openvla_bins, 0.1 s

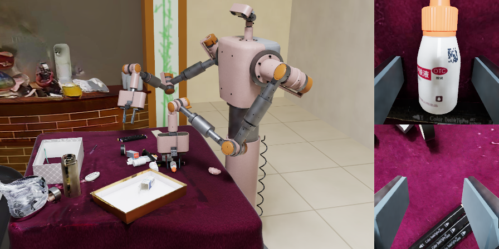R -311 -18 2150, -14 98 -13, -96 -10 24, 40. L -65 193 1920, 0 94 35, -99 5 -11, 53. Camera 857, 0 -94 -34

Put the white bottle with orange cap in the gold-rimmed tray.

128 128 128 128 128 128 132 128 128 128 128 128 128 158
